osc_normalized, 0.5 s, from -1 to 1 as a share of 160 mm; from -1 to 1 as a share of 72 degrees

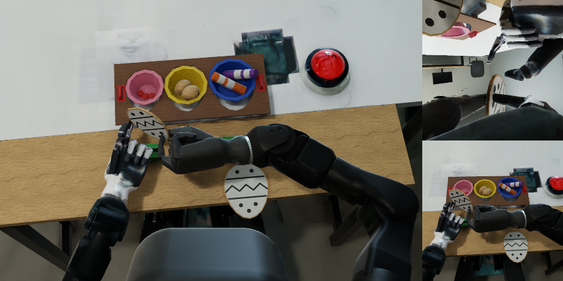R 439 98 193, 61 72 -32, -74 67 8, 3, tips -29 110 167, -34 136 179, -33 98 111, -53 109 113, -68 107 107. L 467 169 155, 47 -31 82, 84 -12 -53, 48, tips -27 122 120, -20 198 118, -5 129 78, 15 132 75, 29 136 74. Camera 20 3 1215, 37 0 -93, 0 -100 0

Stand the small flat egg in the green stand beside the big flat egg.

[0.073, 0.000, 0.010, -0.030, -0.041, -0.011, 1.00, 0.000, 0.000, 0.000, 0.000, 0.000, 0.000, 0.000, 0.000, 0.000, 0.000, 0.000, 0.000, 0.000, 0.000, 0.000, 0.015, -0.090, -0.008, -0.016, 0.000, 0.004, -0.73, 0.000, 0.000, 0.000, 0.000, 0.000, 0.000, 0.000, 0.000, 0.000, 0.000, 0.000, 0.000, 0.000, 0.000, 0.000]
